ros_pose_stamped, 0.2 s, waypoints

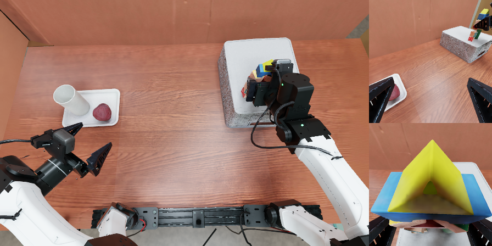R 409 -207 227, 87 4 -50, 3 -100 -2, 85. L 220 292 281, 79 -53 -31, -56 -83 -1, 100. Camera 68 37 784, 35 2 -94, -2 -100 -3
right_pose: {position: {x: 0.4095, y: -0.2073, z: 0.2266}, orientation: {x: -0.865, y: -0.008, z: -0.501, w: 0.019}}
right_gripper: {position: 0.0854}
left_pose: {position: {x: 0.2200, y: 0.2916, z: 0.2813}, orientation: {x: 0.772, y: -0.242, z: 0.563, w: 0.170}}
left_gripper: {position: 0.0999}

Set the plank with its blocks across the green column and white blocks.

right_pose: {position: {x: 0.4095, y: -0.2073, z: 0.2265}, orientation: {x: -0.865, y: -0.008, z: -0.502, w: 0.018}}
right_gripper: {position: 0.0811}
left_pose: {position: {x: 0.2200, y: 0.2916, z: 0.2813}, orientation: {x: 0.772, y: -0.241, z: 0.563, w: 0.171}}
left_gripper: {position: 0.1004}
